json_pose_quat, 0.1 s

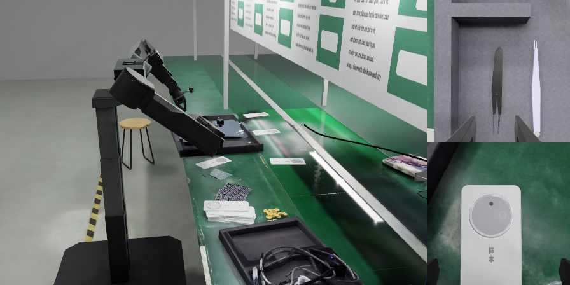R 357 138 79, 43 21 -88, 48 -88 3, 93. L 258 724 113, 42 3 -91, 7 -100 0, 29. Camera 88 -1758 806, 13 93 -34, 99 -14 0
{"right": {"position": [0.357, 0.138, 0.079], "rotation": [0.049, -0.938, -0.244, -0.241], "gripper": 0.093}, "left": {"position": [0.258, 0.724, 0.113], "rotation": [0.007, -0.975, -0.035, -0.217], "gripper": 0.029}}

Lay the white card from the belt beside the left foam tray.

{"right": {"position": [0.354, 0.143, 0.085], "rotation": [0.056, -0.935, -0.250, -0.245], "gripper": 0.094}, "left": {"rotation": [0.008, -0.975, -0.035, -0.217], "gripper": 0.030}}
